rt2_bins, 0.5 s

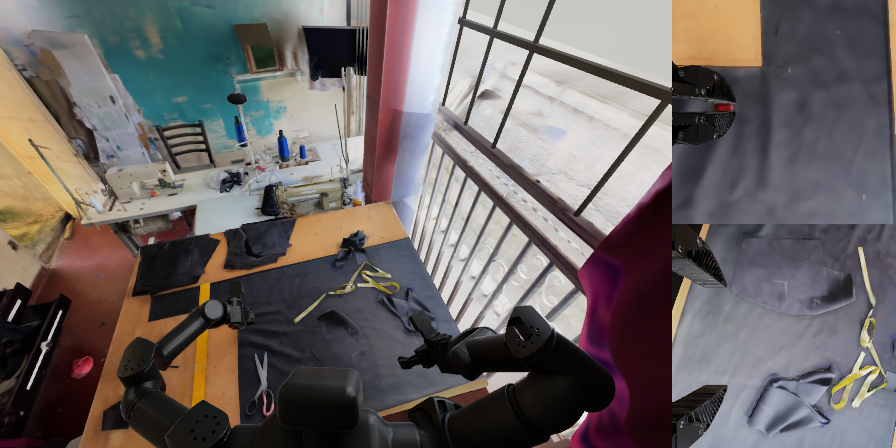R 303 -281 209, 36 21 -91, 50 -87 0, 105. L 494 364 60, 30 6 -95, 19 -98 0, 9. Camera -73 -50 1246, 69 2 -72, -1 -100 -3

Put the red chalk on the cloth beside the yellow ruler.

0 128 128 128 128 128 128 0 151 168 129 128 124 128 255
